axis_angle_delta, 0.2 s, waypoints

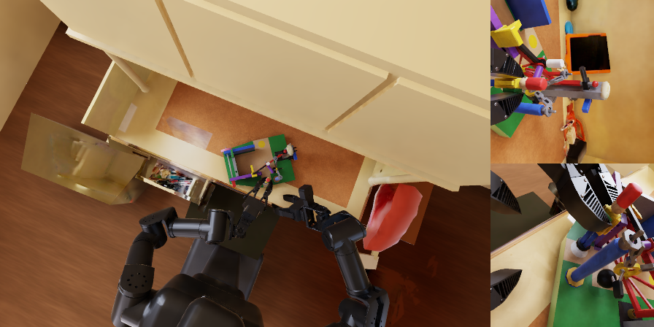R 429 -109 52, -1 67 -74, 71 -52 -47, 69. L 488 -26 114, 95 -15 -27, -15 -99 0, 18. Camera 413 46 1126, 11 4 -99, 38 -93 0

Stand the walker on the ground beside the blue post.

right position: 0.0 0.0 0.0; rotation: -0.42 -0.90 -0.10 0.1; gripper: 7.0
left position: 0.0 0.0 -0.3; rotation: 0.82 0.53 -0.20 0.1; gripper: 0.0
